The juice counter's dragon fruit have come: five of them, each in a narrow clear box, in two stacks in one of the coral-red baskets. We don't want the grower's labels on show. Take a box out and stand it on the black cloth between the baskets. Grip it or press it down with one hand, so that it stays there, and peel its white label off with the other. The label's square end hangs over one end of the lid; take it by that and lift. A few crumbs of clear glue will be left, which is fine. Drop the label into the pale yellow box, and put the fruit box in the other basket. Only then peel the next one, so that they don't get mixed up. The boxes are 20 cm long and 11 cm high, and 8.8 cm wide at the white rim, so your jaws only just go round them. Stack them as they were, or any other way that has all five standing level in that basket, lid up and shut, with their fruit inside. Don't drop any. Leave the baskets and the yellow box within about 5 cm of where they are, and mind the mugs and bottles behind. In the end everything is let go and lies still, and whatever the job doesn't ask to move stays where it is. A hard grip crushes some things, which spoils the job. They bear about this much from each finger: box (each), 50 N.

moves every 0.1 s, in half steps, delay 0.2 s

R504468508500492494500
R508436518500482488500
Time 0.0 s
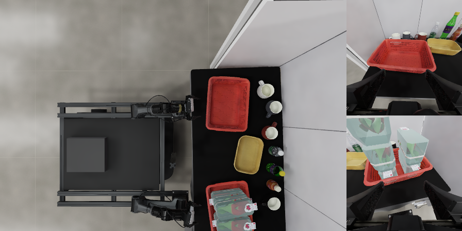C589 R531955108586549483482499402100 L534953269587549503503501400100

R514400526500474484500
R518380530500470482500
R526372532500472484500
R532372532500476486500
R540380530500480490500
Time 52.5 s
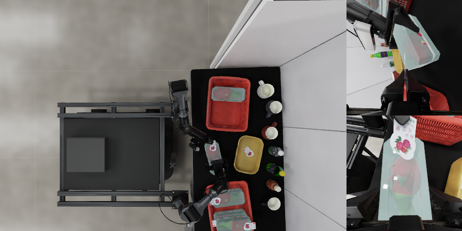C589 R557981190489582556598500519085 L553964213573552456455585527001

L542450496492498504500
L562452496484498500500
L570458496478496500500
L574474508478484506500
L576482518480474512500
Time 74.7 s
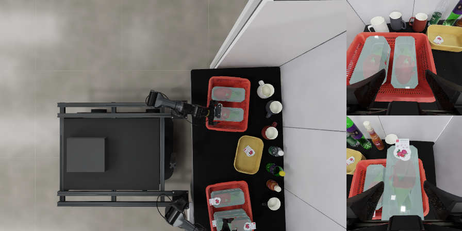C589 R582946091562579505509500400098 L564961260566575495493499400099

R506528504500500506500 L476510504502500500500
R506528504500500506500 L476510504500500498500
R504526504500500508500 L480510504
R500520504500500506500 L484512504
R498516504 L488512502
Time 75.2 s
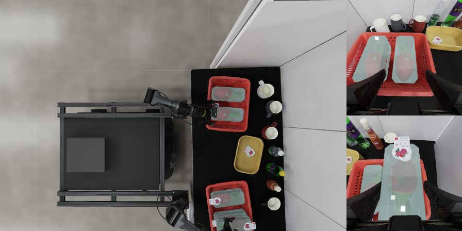C589 R584949091561579505508500400098 L561960260569572494493499400099

R496514504 L490514502
R496514504 L492514502
R494514504 L492514502
R494512504 L494512500
R496510504 L496508500
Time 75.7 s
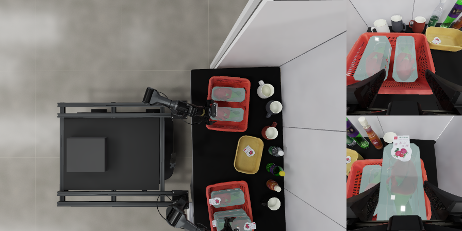C589 R585950091561579505508500400098 L560960261569572494493499400099

R498506502
R498504502
hold
hold
hold
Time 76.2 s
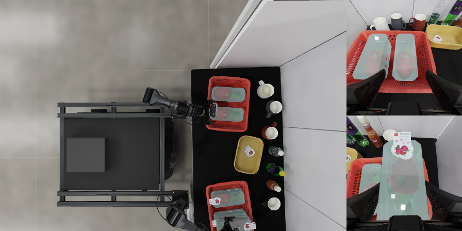C589 R584952091559580505508500400098 L559961261568573494493499400099

hold
R500500500500500500492 L500500500500500500492
R500500500500500500492 L500498500500500500492
R500500500500500500485 L500498500500500500485
R500500500500500500485 L500500500500500500485
R500500498500500500485 L500498500500500500485
R500500498500500500485 L500498500500500500485
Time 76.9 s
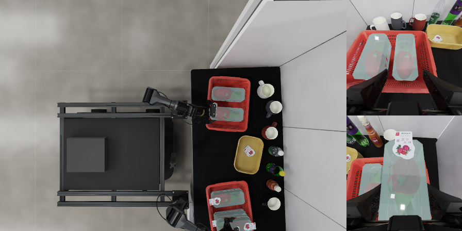C589 R584952091559580505509500400086 L559961261568573495493499400083

R500500500500500500492 L500498500500500500485
R500500500500500500492 L500498500500500500485
R500500500500500500492 L502498500500500500485
L502498500500500500485
L502498500500500500489
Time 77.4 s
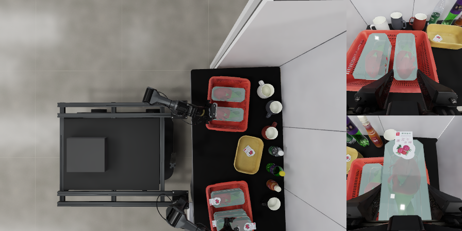C589 R584952091559580505509500400085 L559962261568573495493500400050

L502498498500500500495
hold
hold
hold
hold
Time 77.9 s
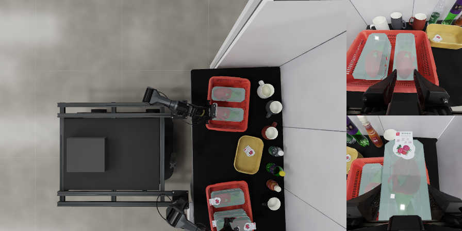C589 R584952091559580505509500400085 L559962261568573495493500400040

R500476500 L500500496506506498500
R500454500 L500500494510512496500
R494454518500492500490 L502500490516518496500
R492460536500486496490 L502502488520522494500
R490470556500478494490 L500502486524526494500
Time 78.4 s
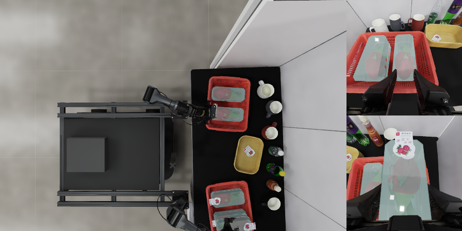C589 R583950092557582507510501400085 L559961260569572494488503401040

R486470570498470492490 L500504484526526494500
R482472584498464492490 L498506484526528494500
R480474592500462492490 L498510486526526494500
R480476596502460492490 L496512486526526496500
R480476596502460490490 L496512484526526494500
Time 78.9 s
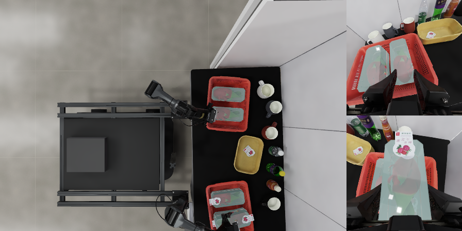C589 R580949102553583515525501403085 L560959256572569492472518406040

R478476596502460490490 L496510482526528494500
R478476596502460490490 L496512482526528494500
R478476598502460492490 L496512480526528494500
R476476598504460492490 L494512480526528494500
R476476596504460492490 L494512480526528492500
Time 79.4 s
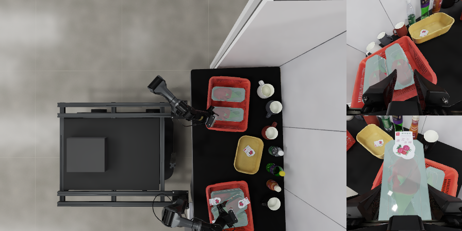C589 R576949121547583529551502414085 L559958252575565488457534416040

R474478596504460492490 L494512480526528492500
R474478596504460492490 L492512478526528492500
R474478596504460492490 L492512478526528492500
R474478594506460492490 L490514476526528490500
R476476594506460492490 L488514476526528490500
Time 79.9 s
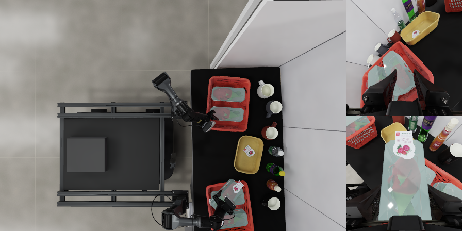C589 R571948141536583542574502433085 L558958245576562481443550434040

R480476594506460494490 L488514476526528490500
R482476596506460494490 L488514476524526490500
R482476596508462494490 L486514476524528490500
R480476596508462494490 L484514474524528488500
R480476596508462494490 L482516476524528488500
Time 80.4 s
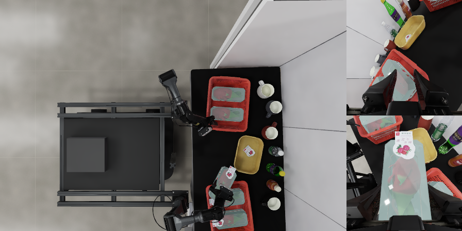C589 R566949157524583550589502454085 L556958239576559475437561453040

R480474596508462492490 L482516476524528488500
R480484594508462492490 L482518478524526488500
R480496592510464494490 L482520480526526488500
R484514584510468494490 L482522482528526488500
R488526578510470494490 L482522484528526486500
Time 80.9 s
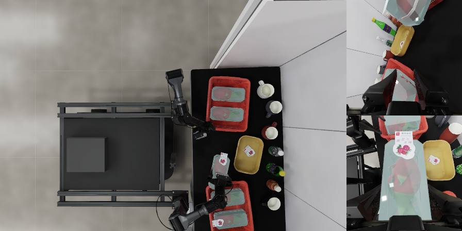C589 R560951176507584554598503482085 L552959232575556465435572477040

R492538566510472494490 L482522484528524486500
R490550558510474494490 L482522486528524486500
R492558546510472496490 L482522488528524484500
R494558538510472496490 L484522490528524484500
R498532528510482496490 L490518496522516488500
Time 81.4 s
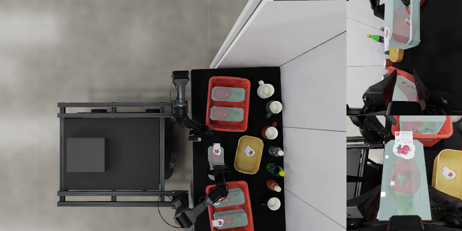C589 R558962186497583555600504501085 L548961227573556460439579498040

R500526520510486494490 L492516498520512490500
R502522516510488494490 L492518500518512490500
R502524514510488496490 L492518500518512490500
R504518512508492496490 L494516502516510490500
R504512512508496496490 L496514504514508492500
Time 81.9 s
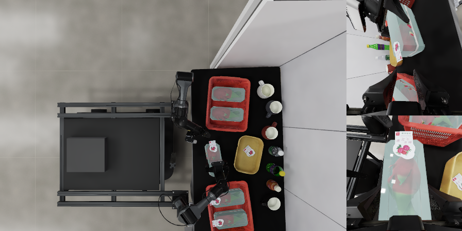C589 R556974189489583555599503515085 L545963224572555458445582514040

R506506512508498496490 L498514506512506492500
R504504512508500498490 L498514506512504494500
R504502510508500498490 L498512506512504494500
R504500510508500498490 L500512506510504494500
R504502510506500498490 L500512506510504494500
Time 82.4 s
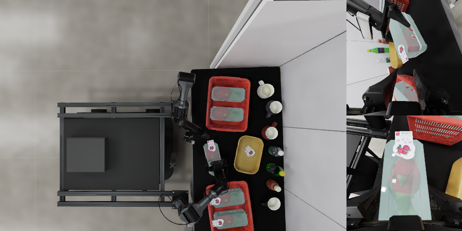C589 R556980189487582555598503519085 L543964223571555456449583521040

R504506508 L500512506510504494500
R504504506 L500512506510504494500
R504504504 L502510508508502496500
R502502504 L504510508508500496500
R502502502 L504510508506500496500
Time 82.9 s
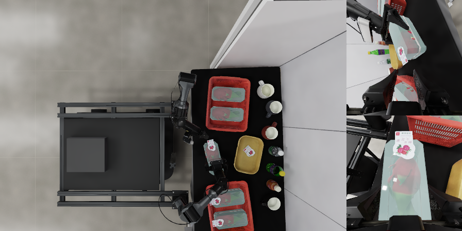C589 R556980190487581557598501520085 L543964223571555456451584525040

R502502502 L504510508506500496500
R502502502 L504508508
L502504504
hold
hold
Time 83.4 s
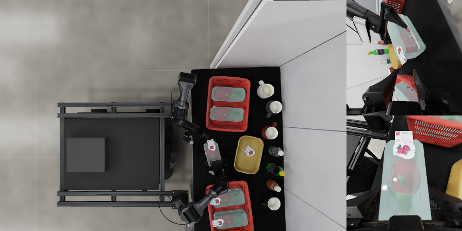C589 R556980190488581558598501520085 L543966224572555457452584527040

hold
L508506490
L518510480
L522514470
L520514464
L516512468496504504500
L512510472496504504500
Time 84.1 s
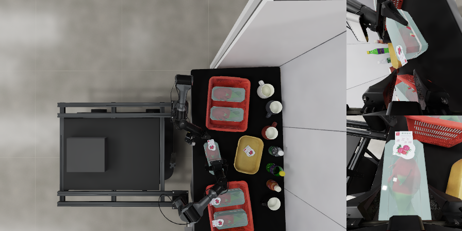C589 R556980190488581558598501519085 L546967222574554460454584528040

L510506476494502504500
L510504478494502504500
L510502480494500504500
L508502478494502502500
L508500478494500502500
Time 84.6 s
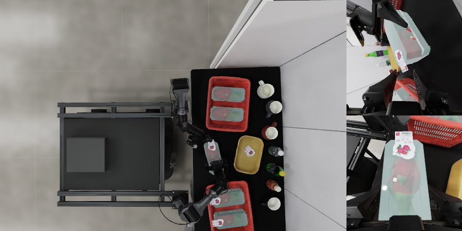C589 R556980190488581558598501519085 L549970218573555459454583530040

L506496482492500504500
L504494486492500504500
L502492488492500504500
L500490488492500502500
L500490488492500502500
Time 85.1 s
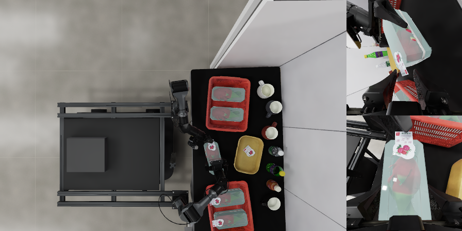C589 R556980190488581558598501519085 L551971216572555458454583531040

L500490490492500502500
L498492492494500502500
L500496494
L500498498
hold
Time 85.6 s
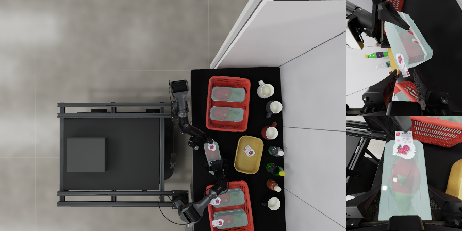C589 R556980190488581558598501519085 L551970215572555457453584528040

hold
hold
L500500500500500500492
L500500500500500500492
L500500500500500500485
L500500500500500500485
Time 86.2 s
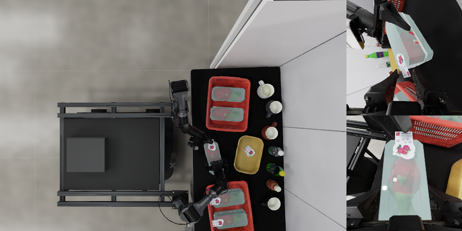C589 R556980190488581558598501519085 L551970215572555457453584528034

L500500500500500500485
L500500500500500500487
L500500500500500500490
L500498500500500500492
L500498500500500500495
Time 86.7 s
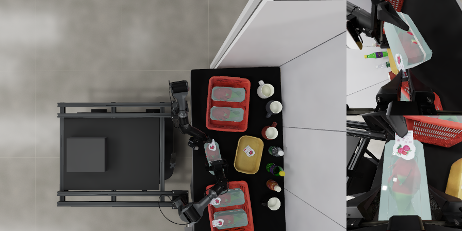C589 R557980190488580558598501519085 L551971215572555457453583529011

L498506502504502502494
L496514504506502502495
L496516504506502502500
L494520506508502502500
L494520506508502502500
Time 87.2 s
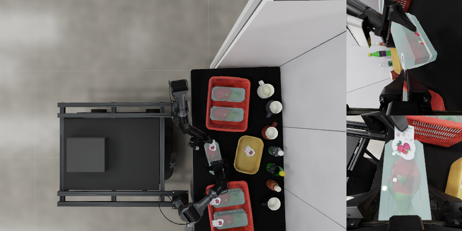C589 R557980190488580558598501518085 L552967214573552456453585523004

L494520506508502502500
L498506506510502504497
L500490506510502504497
L500472502510504504497
L500466500510504504500
L512458502502496508500
L526444504490486510500
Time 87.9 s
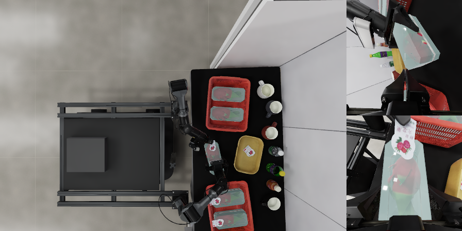C589 R557981190488580558598500520085 L552964214572554457453584528000

L548452508480476510500
L564466514474470512500
L574486516474468514500
L576496514474470514500
L576502514476470514500
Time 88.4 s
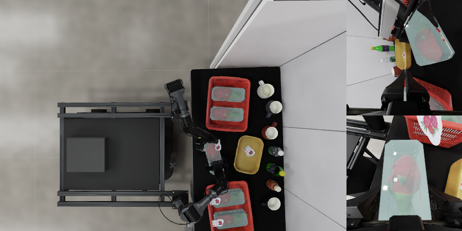C589 R557981190488580558598500520085 L561955216574555462445583513000

L576504512476470514500
L578500508474468516500
L580500504474468518500
L580506498472468522500
L578510494472468524500
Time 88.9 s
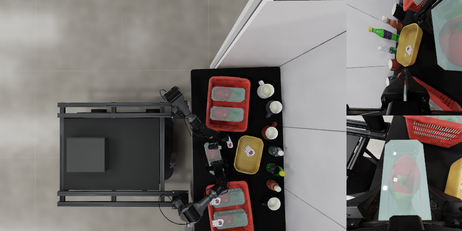C589 R557981190489580558598500519085 L580957219576559472436576486000

L576516486472470524500
L574520482472472524500
L572524476470474522500
L570528474470474522500
L568530468470478522500
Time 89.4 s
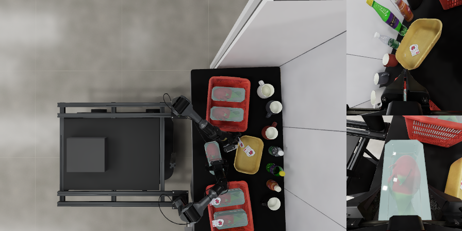C589 R557981190489580558598500519085 L594961217571567478431561461000

L564532464468478522500
L560534458468482520500
L554534456470484518500
L536520468480490512500
L530516468482492510500
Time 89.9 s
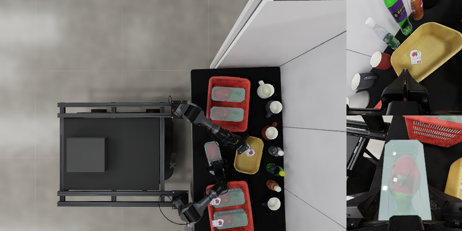C589 R557981190489580558598500519085 L608970211563574476431539439000

L528514468484492508500
L526514470484492510500
L520512476486494508500
L516508480488496506500
L514506482490498504500
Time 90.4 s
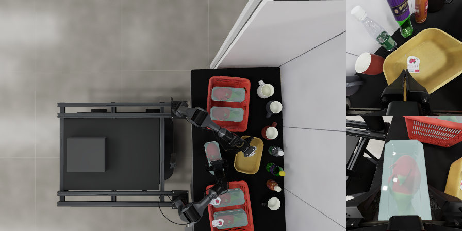C589 R557981190489580558598500519085 L614977204558576471433525430000

L512502482492498502500
L512500484492498502500
L512500484492498502500
L510500484492498502500
L510500486492498502500
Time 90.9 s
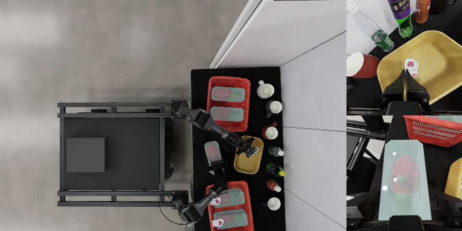C589 R557981190489580558598500519085 L616980202556577469433520428000

L506496490
L506492494
L504488496
L504488496
L504488496
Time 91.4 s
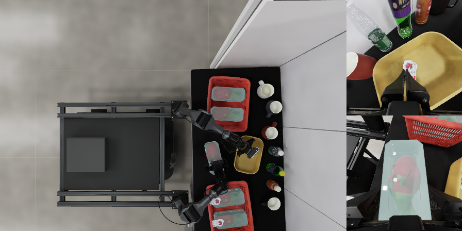C589 R557981190489580558598500519085 L617981200554578468434517427000

L504488496
L504490498
L502492498
L502494500
L500494500
L500496500
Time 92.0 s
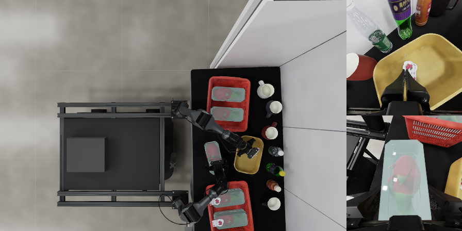C589 R557981190489580558598500519085 L617981200555577467434516427000

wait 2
R500500500500500500515 L500498500500500500540
R500500500500500500515 L500498500500500500540
R500500502502498500510 L500498500500500500540
R502494504 L500498500500500500540
R502494504 L500498500500500500540
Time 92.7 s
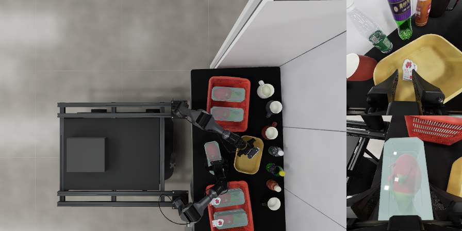C589 R557982190488581557598502517098 L618980200555577467434516427045

R502494504 L500498500500500500538
R500494504 L500498500500500500521
R500494504 L500500500500500500507
R500494504
R500496502
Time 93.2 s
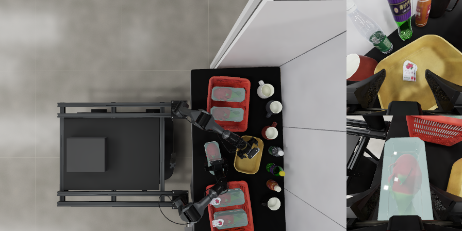C589 R557982190488581558598501519098 L618980200555576467434516427099

R500496502
R502474488504500502500 L500492514500494506500
R504454476508500504500 L500484526500486512500
R506430464510498504500 L500462538498482510500
R508416458512498502500 L500446544494480508500
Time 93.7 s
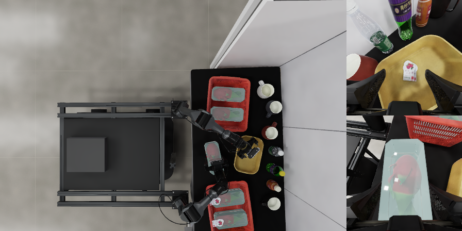C589 R557980190487580559598502519098 L618979200555577468435516426099

R508416458508512498500 L502428544490482500500
R508422460506528498500 L502416542488484494500
R506444458500542498500 L480438530486496494500
R506468452496548500500 L458464518486506496500
R504490446494550502500 L436494508492516502500
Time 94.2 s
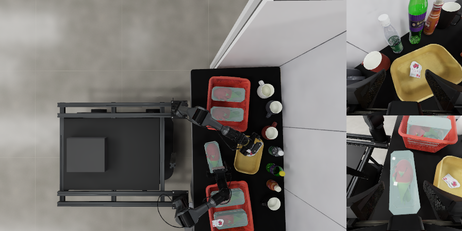C589 R559964183492575566599500511098 L619965208559575469443511418099

R508500444494554500500 L428510502498520504500
R508504444494554500500 L426512500500522504500
R508504442496554500500 L426512500500522502500
R508506440498554500500 L424512498500522502500
R508508440498554500500 L424512498500522502500
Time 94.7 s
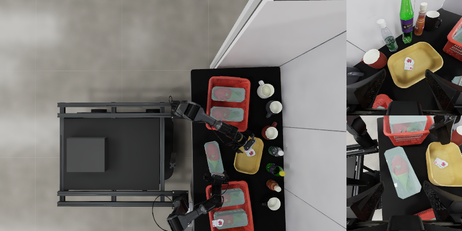C589 R558961172514577562597502476098 L605960210554573458433507426099

R506506438500554500500 L424512500500524502500
R504506434502556500500 L424514500500524502500
R504504430502556500500 L420516498500524502500
R504502428502554500500 L418520498500524504500
R506502424502554498500 L416522498500526506500
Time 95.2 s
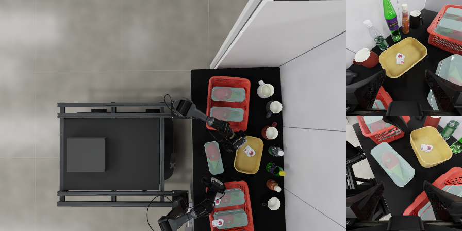C589 R557962162532577555584504446098 L592959210549571449424507436099

R508504420500554498500 L414522496500528506500
R510504416500554496500 L414522494502530506500
R512504414498554494500 L414522494502530508500
R512504412498554492500 L412522494502530510500
R512502412496554492500 L412522492502532510500
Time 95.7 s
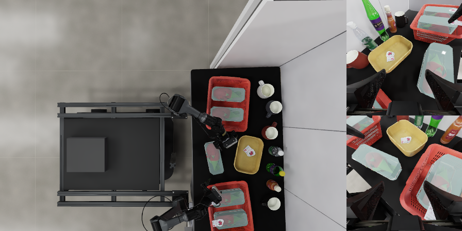C589 R557962148548577542560506420098 L577960210540570441414507449099

R510500438498538492500 L434520492502524510500
R510498444498532492500 L440520492502522510500
R510496446496530490500 L442518494502522512500
R508496446496530490500 L442518494502522512500
R508496454496526492500 L450518496502518510500
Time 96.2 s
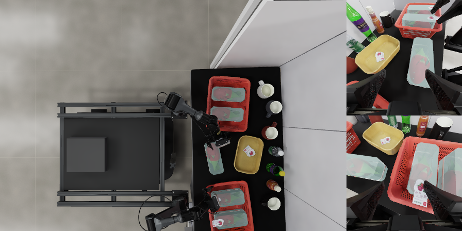C589 R558963135559576526535504407098 L565961209529570435407505463099

R506496460498522492500 L456518498502514510500
R506494466498518492500 L462516498504514510500
R506496468498516492500 L464516498504514510500
R506496470498514492500 L464516496504512510500
R506496472496514492500 L466514498502512510500
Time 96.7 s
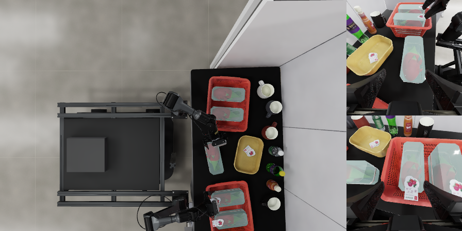C589 R558962127565575516521502402098 L559961209521571433404503472099

R504494474496514494500 L466514498502512510500
R504494476498514494500 L468514498502510508500
R504494482498508494500 L474516500502508508500
R504496488498504494500 L480516500502506508500
R504498490498504496500 L480516500504506508500
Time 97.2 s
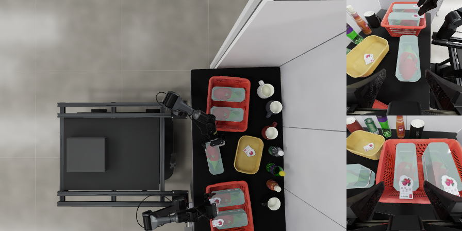C589 R558962124567574511514502401098 L556961209518571432403502477099

R504498494 L482516500504504508500
R504498494 L484516500502504508500
R504498494 L486514500502502506500
R504498494 L490510500
R504498496 L496506498
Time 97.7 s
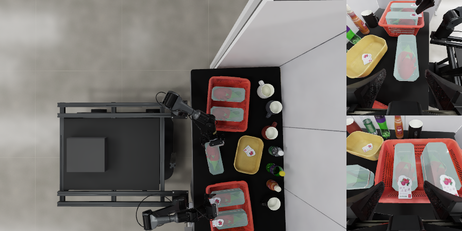C589 R558962123567573509512501401098 L554962209515572432402501479099

R502498498
hold
hold
hold
hold
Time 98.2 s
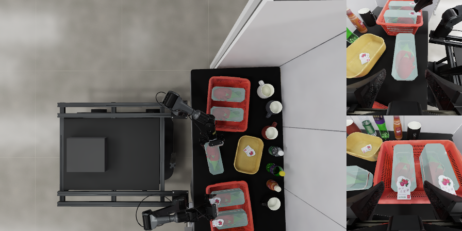C589 R559961122569572508512500401098 L553962209514572433402500479099

L506504484506500504500
L512508466512502506500
L522514448516500504500
L528516440516498500500
L528528438514498496500
L526534442510498494500
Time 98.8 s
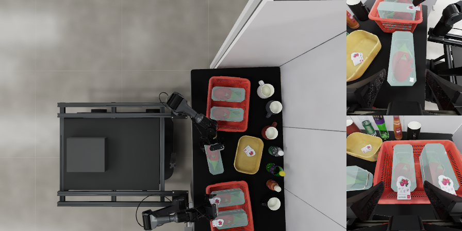C589 R559961122569572508511501401098 L553966203508578438402495481099

L522522460504500494500
L522520468502498494500
L522520472500498492500
L520520472500498492500
L520516476500498492500
